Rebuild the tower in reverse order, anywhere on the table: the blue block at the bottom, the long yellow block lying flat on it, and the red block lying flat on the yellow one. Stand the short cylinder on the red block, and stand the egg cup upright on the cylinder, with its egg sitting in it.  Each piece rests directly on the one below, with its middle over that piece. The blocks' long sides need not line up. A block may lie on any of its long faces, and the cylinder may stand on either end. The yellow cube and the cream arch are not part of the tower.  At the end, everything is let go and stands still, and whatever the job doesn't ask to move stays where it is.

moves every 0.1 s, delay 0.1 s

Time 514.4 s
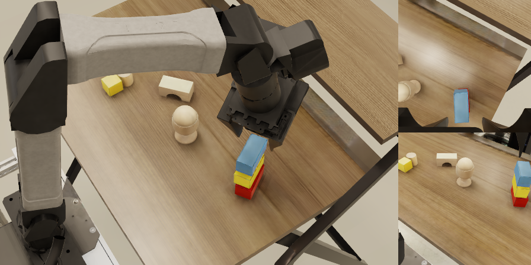C555 R523690376521593531588496452056

R491510499500498507500
R493509499500499506500
R495507500500499504500
R497504500
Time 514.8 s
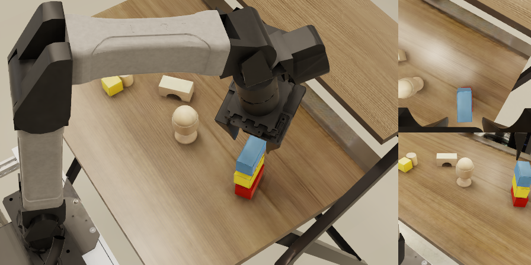C555 R521692375516594531589500454056

hold
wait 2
R501510500500499500500
R502519501
R503525502
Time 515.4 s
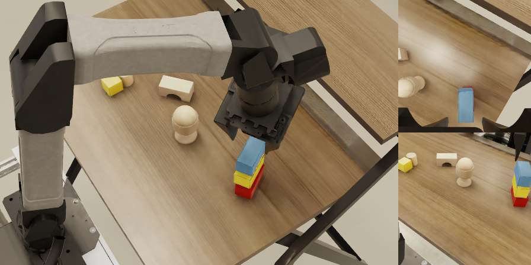C555 R520693375515594532589501455056

R505528504500499500500
R508525507
R509523508501499497500
R508516507501499497500
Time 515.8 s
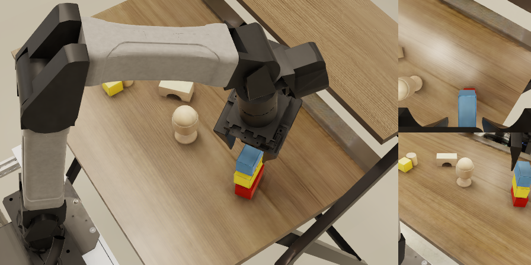C555 R520700375512594531589503455056

R507511506
R506506505
R504505505
R503505504
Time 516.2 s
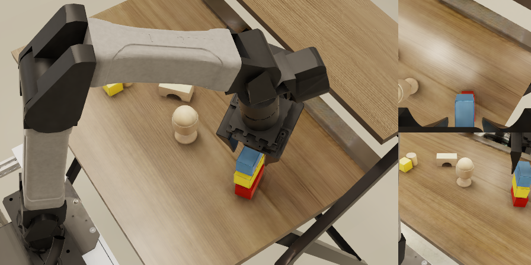C555 R521702376513594532589503455056

R503505504
R502505504
R500504503
R500502503
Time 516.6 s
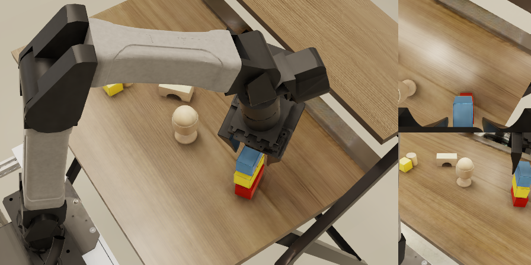C555 R522703376515594532589501455056

hold
hold
hold
hold
R499500500500500500460
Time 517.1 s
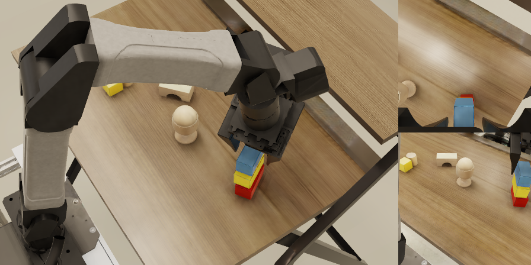C555 R522703377515594532590501456056

R499500500500500500460
R499500500500500500460
R499500500500500500474
R499500499500500500475
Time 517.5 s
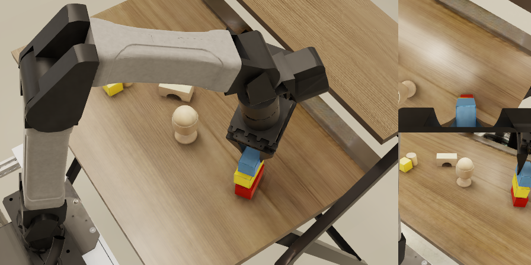C555 R522703377515594532590501456027

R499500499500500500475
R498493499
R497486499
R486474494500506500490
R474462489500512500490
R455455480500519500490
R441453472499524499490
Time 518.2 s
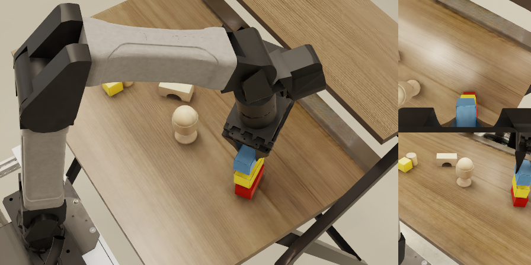C555 R518698376517593533587502450027

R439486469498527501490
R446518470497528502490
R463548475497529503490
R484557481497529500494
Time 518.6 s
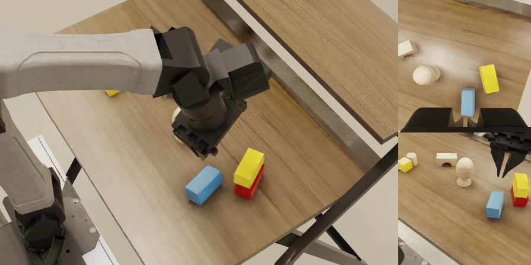C555 R499698370519594529575505435003

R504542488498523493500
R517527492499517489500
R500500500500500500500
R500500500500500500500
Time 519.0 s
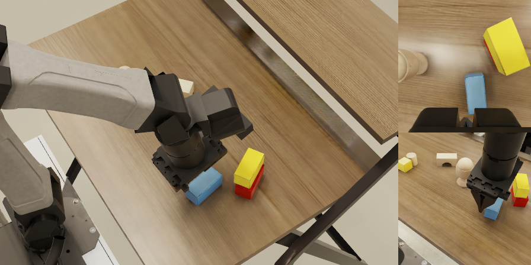C555 R492715367518595523562507422000

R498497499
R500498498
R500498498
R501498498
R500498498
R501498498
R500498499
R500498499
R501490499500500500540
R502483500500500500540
